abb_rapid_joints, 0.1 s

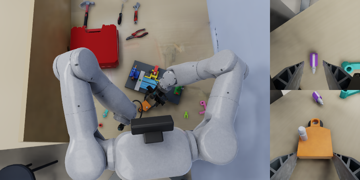R joints 2 -62 -60 -92 45 -21 29, 250 -56 14, -36 53 -77, 84 55 -1, 52. L joints -18 -85 60 -133 22 8 -35, 165 78 48, 0 0 -100, 51 86 0, 32. Camera 22 50 1057, 30 -3 -95, -10 -99 0
T_ROB_R: MoveAbsJ [1.6,-61.8,-60.1,-92.1,44.6,-20.9,28.9], vmax, fine, tool0;
T_ROB_R: g_MoveTo 51.9;
T_ROB_L: MoveAbsJ [-18.5,-85.5,60.3,-133.1,21.7,8.0,-34.9], vmax, fine, tool0;
T_ROB_L: g_MoveTo 32.5;

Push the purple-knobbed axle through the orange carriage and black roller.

T_ROB_R: g_MoveTo 11.1;
T_ROB_L: MoveAbsJ [-17.4,-85.9,60.9,-132.3,22.3,8.5,-34.6], vmax, fine, tool0;
T_ROB_L: g_MoveTo 32.2;
